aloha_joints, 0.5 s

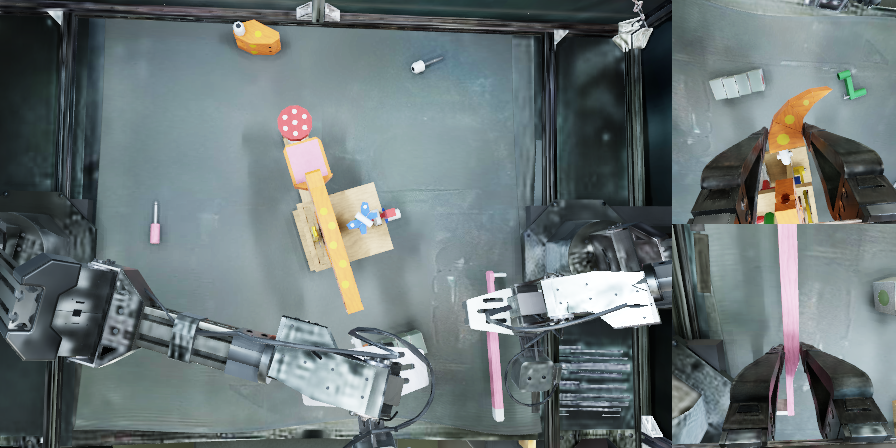R joints 15 -24 60 18 51 -87, -98 -299 65, -25 -1 -97, -5 100 0, 13. L joints -12 40 -51 -9 95 67, -148 -64 177, -17 -4 -99, -15 99 -2, 33. Camera 10 10 846, 5 -6 -100, 1 -100 6
[-0.213, 0.703, -0.896, -0.163, 1.652, 1.161, 0.52, 0.269, -0.420, 1.040, 0.318, 0.896, -1.525, 0.20]

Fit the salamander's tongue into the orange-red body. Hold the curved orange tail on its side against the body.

[-0.170, 0.758, -1.061, -0.166, 1.798, 1.211, 0.00, 0.269, -0.420, 1.040, 0.318, 0.896, -1.525, 0.00]
